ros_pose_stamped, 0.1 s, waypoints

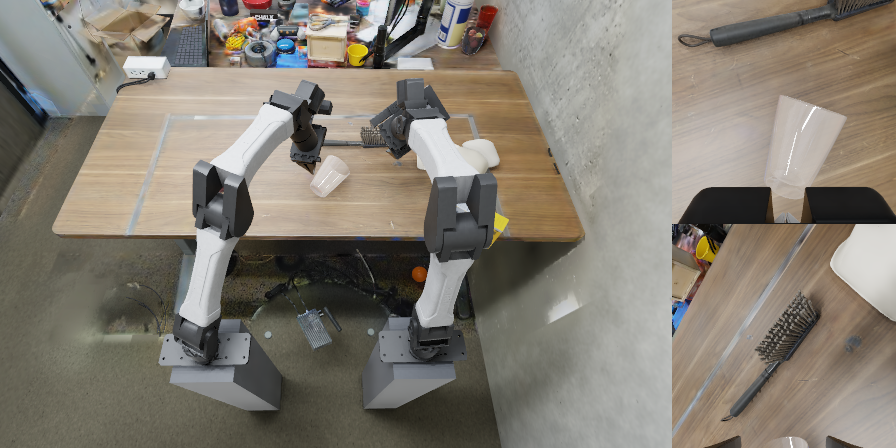R 499 -176 167, 69 2 -72, -58 -58 -57, 69. L 435 8 115, 30 -23 -93, -31 -94 13, 0. Camera -185 -34 861, 52 -2 -85, -2 -100 1
right_pose: {position: {x: 0.4992, y: -0.1762, z: 0.1672}, orientation: {x: -0.828, y: 0.419, z: -0.326, w: 0.180}}
right_gripper: {position: 0.0687}
left_pose: {position: {x: 0.4346, y: 0.0076, z: 0.1153}, orientation: {x: 0.971, y: -0.143, z: 0.168, w: 0.092}}
left_gripper: {position: 0.0002}

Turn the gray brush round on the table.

right_pose: {position: {x: 0.4947, y: -0.1992, z: 0.1670}, orientation: {x: -0.827, y: 0.424, z: -0.324, w: 0.177}}
right_gripper: {position: 0.0680}
left_pose: {position: {x: 0.4377, y: 0.0045, z: 0.1129}, orientation: {x: 0.962, y: -0.204, z: 0.164, w: 0.075}}
left_gripper: {position: 0.0313}
